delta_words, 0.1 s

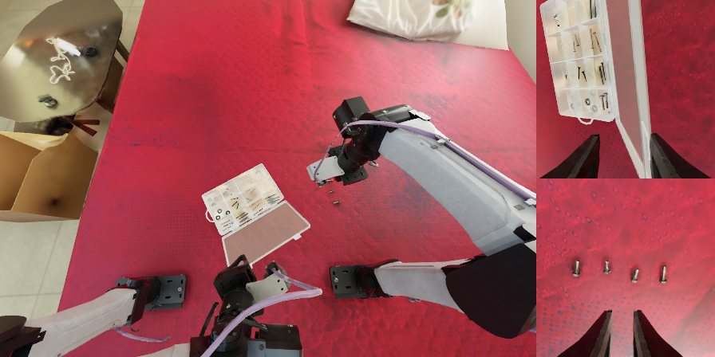R 202 511 193, 1 100 0, -31 0 95, 14. L -55 476 -49, 0 84 54, 35 51 -79, 33. Camera 633, 0 94 34, 100 0 0

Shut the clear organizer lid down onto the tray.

R tipaway 0 close 1 L left 12 up 27 away 27 tipnear 11 cw 4 tipright 8 close 1
